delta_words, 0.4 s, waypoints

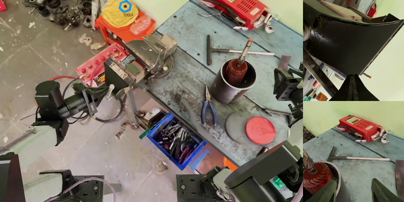R 397 589 318, -9 35 93, 99 12 5, 40. L -162 669 300, 73 32 60, -11 -82 57, 0. Camera 816, -1 93 36, 100 1 0

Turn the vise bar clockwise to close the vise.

R right 48 down 20 near 18 tipnear 8 cw 11 tipleft 5 open 1 L right 43 down 40 near 47 tipnear 9 ccw 3 tipleft 10
